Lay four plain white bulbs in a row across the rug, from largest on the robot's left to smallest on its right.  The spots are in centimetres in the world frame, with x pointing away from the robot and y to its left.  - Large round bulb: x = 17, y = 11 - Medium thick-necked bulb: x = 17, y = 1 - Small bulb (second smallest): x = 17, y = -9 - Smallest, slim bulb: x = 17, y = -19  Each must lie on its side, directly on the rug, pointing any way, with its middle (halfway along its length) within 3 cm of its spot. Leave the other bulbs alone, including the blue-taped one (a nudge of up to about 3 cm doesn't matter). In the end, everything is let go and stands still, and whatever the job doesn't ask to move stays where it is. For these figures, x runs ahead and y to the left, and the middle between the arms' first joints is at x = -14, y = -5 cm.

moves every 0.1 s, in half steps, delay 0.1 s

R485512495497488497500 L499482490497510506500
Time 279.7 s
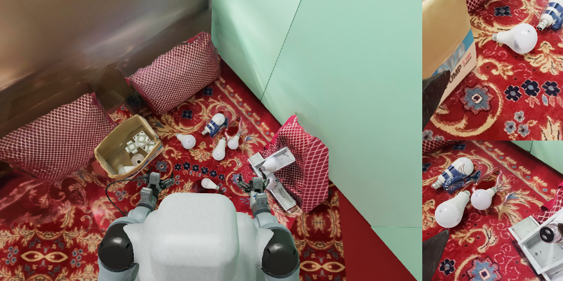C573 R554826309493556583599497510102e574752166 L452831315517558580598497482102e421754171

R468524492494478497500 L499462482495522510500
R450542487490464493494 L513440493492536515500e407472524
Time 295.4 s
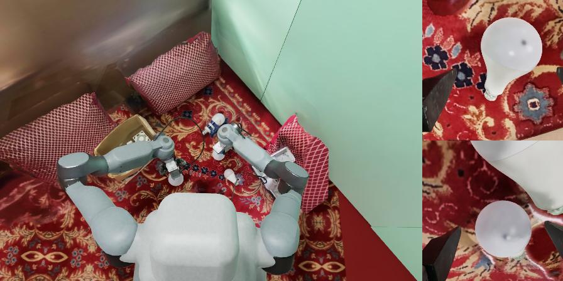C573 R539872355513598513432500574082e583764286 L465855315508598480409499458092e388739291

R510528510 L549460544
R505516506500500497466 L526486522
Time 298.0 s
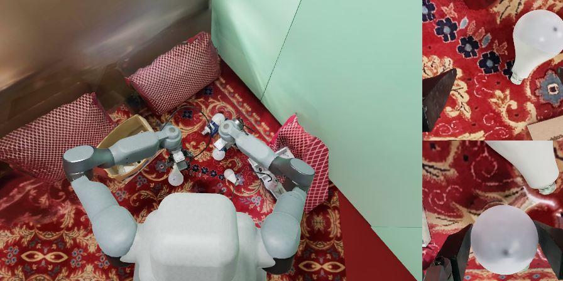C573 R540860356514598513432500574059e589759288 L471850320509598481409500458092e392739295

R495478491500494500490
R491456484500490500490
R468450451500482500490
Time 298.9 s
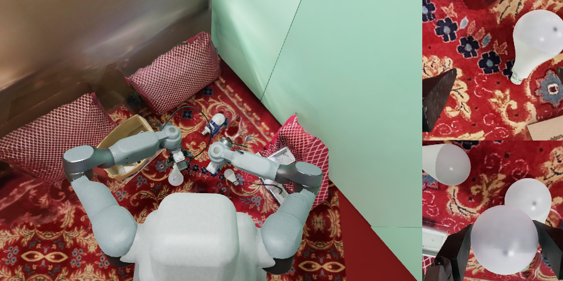C573 R524851327510598517414500552059e596757285 L471850320509598481409500458092e392739295

R436534387499472501490e479514504
R451566409499474501490e470518506
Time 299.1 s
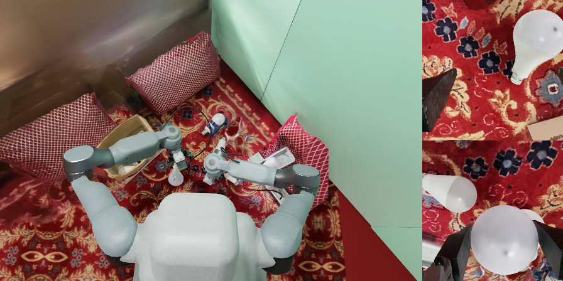C573 R517855316508598517410500544059e594758284 L471850320509598481409500458092e392739295

R463588434499474499490
R489584464500482497490
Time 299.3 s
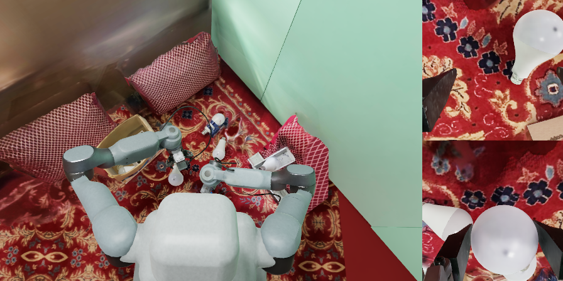C573 R513862310506598519406499535059e591761284 L471850320509598481409500458092e392739295

R498570477499488499490
R506552495
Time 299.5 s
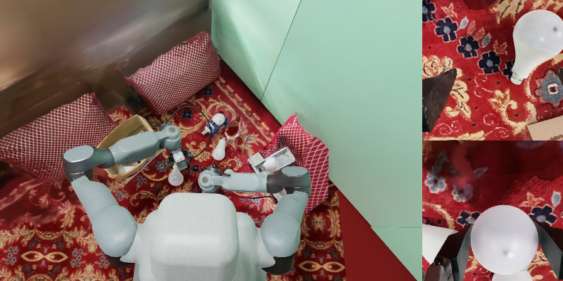C573 R512869307505598518405499530059e589763283 L471850320509598481409500458092e392739295

R503544497
R501528499499500499514
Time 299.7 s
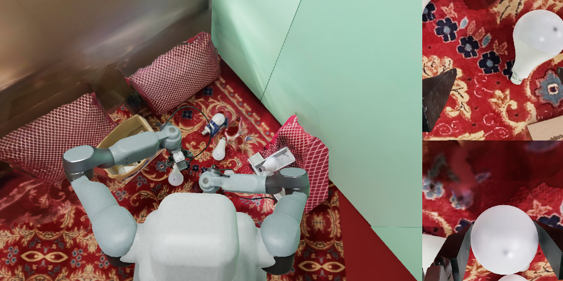C573 R512873307505598518405499530059e588764283 L471850320509598481409500458092e392739295

R501514499499500499513
R499504499500500500511
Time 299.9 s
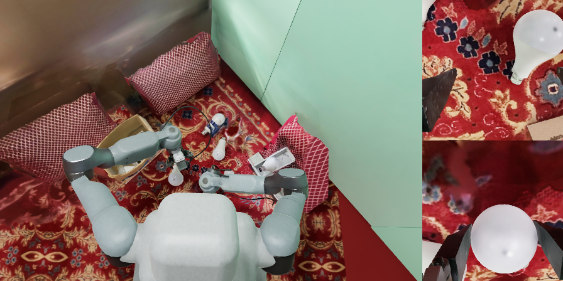C573 R513875307506598518405500530068e587764282 L471850320509598481409500458092e392739295

R499502496
R499502496
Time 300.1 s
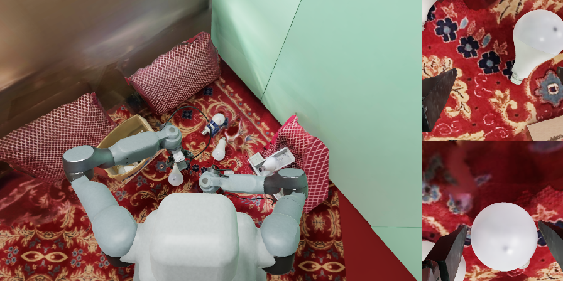C573 R513875307505598518405500530071e587764282 L471850320509598481409500458092e392739295

R499502496
R499502496
R500502497
hold
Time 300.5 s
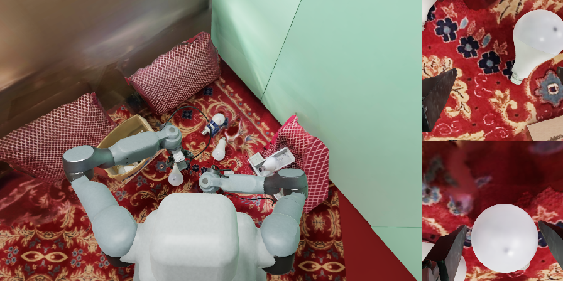C573 R512875307505598518405500530071e587765282 L471850320509598481409500458092e392739295

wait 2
R500476494 L521504511507508499500
R499454490 L545508521513516496500
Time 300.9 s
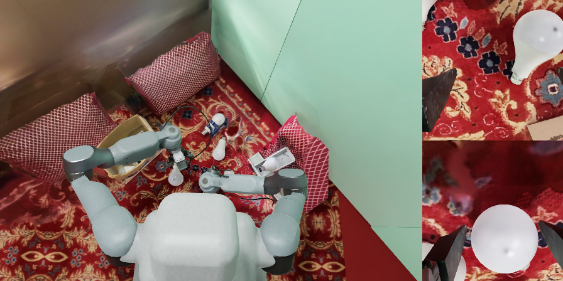C573 R513874306506598518405500530071e588764282 L472850321509598482409501459092e393739296

R508418488500500506500 L581516534521526494500
R519394488502500511500 L596520542527532494500
